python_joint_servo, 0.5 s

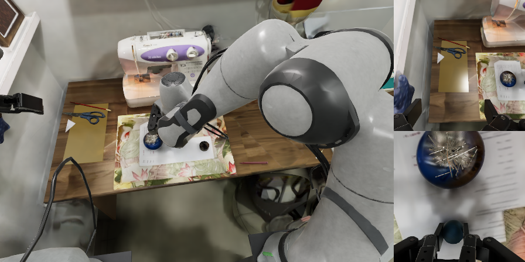R joints 22 25 11 -128 -10 152 -38, 450 -2 19, 0 0 -100, 98 -21 0, 31. L joints 4 -63 6 -161 0 126 8, 352 354 392, 48 -2 -88, -2 -100 1, 88. Camera -18 6 817, 54 -9 -84, -13 -99 3
right.servo_j([0.381, 0.441, 0.197, -2.233, -0.175, 2.654, -0.662])
right.gripper.move(0.031)
left.servo_j([0.075, -1.098, 0.104, -2.802, 0.008, 2.194, 0.141])
left.gripper.move(0.088)

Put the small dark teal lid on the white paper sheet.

right.gripper.move(0.052)
